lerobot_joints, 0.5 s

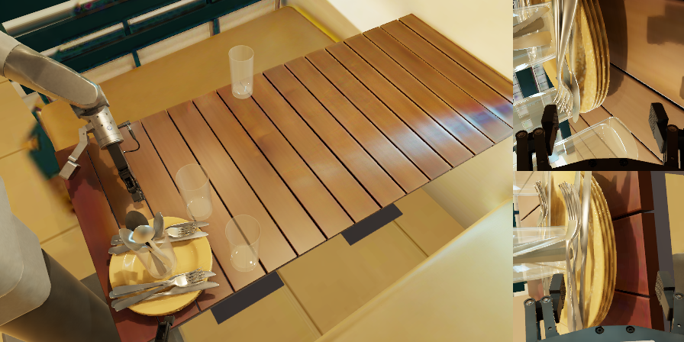R joints 48 107 -105 -120 117 12 33, 242 -255 66, 51 73 -46, -6 -50 -86, 69. L joints -51 73 85 -113 54 -38 6, 285 85 67, 3 -86 -51, 7 51 -86, 69. Camera 301 -463 847, 28 50 -82, 87 -49 1
{"right_j1.pos": 48.0, "right_j2.pos": 107.1, "right_j3.pos": -105.3, "right_j4.pos": -120.0, "right_j5.pos": 116.6, "right_j6.pos": 11.9, "right_j7.pos": 33.5, "right_grip.pos": 99, "left_j1.pos": -50.6, "left_j2.pos": 72.8, "left_j3.pos": 85.2, "left_j4.pos": -112.5, "left_j5.pos": 53.5, "left_j6.pos": -38.3, "left_j7.pos": 5.9, "left_grip.pos": 99}

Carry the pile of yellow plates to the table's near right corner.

{"right_j1.pos": 47.9, "right_j2.pos": 107.1, "right_j3.pos": -105.4, "right_j4.pos": -119.8, "right_j5.pos": 116.6, "right_j6.pos": 11.9, "right_j7.pos": 33.4, "right_grip.pos": 100, "left_j1.pos": -50.6, "left_j2.pos": 72.7, "left_j3.pos": 85.3, "left_j4.pos": -112.4, "left_j5.pos": 53.4, "left_j6.pos": -38.4, "left_j7.pos": 5.8, "left_grip.pos": 100}
